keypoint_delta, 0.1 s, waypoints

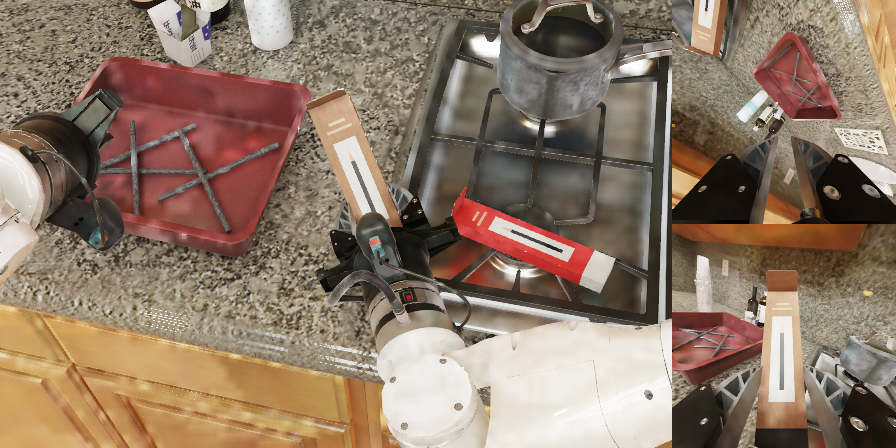R -13 712 568, -19 16 97, 94 -25 23, 45. L -270 550 532, -3 61 79, -76 50 -41, 17. Camera 839, -6 79 60, 100 7 0

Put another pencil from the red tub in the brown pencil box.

R467490513537533500514550485 L500500500497502498504498502
